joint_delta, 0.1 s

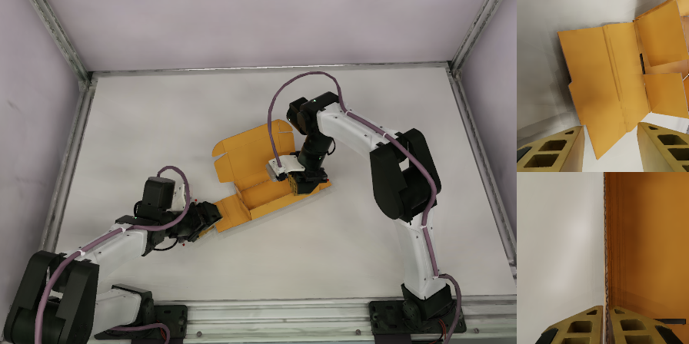R joints 30 126 101 -77 -26 -84, 290 -56 62, -39 29 -87, 89 37 -27, 1. L joints -14 72 21 -4 34 -48, 224 149 41, 31 -66 -69, 26 -64 73, 33. Camera -141 21 943, 49 2 -87, -1 -100 -3

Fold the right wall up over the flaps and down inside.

R500500497484497494499 L476524495525484472501
